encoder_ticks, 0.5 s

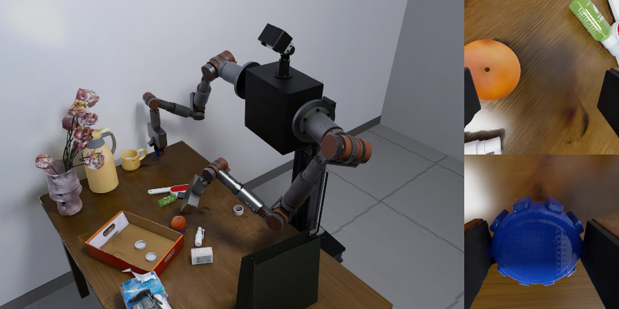R joints -105 59 132 -120 42 121 -5, 433 -561 79, 1 0 -100, 3 -100 0, 52. L joints -110 -104 140 -93 -11 82 -30, 530 -47 123, 17 -51 -84, -64 -71 30, 72. Torso joints 552. Base. Head 0 50. Camera 1065 1202 1307, -44 -70 -56, -85 53 0
850,2716,3547,687,2529,3430,1996,52,793,866,3643,988,1921,2983,1709,72,552,0,0,2048,2048,2616

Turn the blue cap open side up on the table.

849,2715,3547,687,2529,3430,1996,49,930,852,3399,865,1632,2905,1751,72,552,0,0,2048,2048,2615
